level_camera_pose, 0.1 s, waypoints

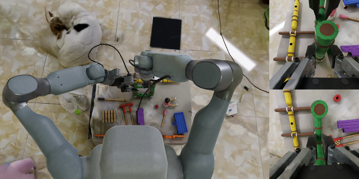R 59 1131 444, -1 100 0, 1 0 -100, 11. L 19 1164 444, 70 71 0, 1 0 -100, 20. Camera 1285, 0 94 35, 100 0 0
R515783361499600500501500400011 L505791361570571500501500400020

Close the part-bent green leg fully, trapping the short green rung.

R514783361499600500501500400017 L505791361570571500501499400009
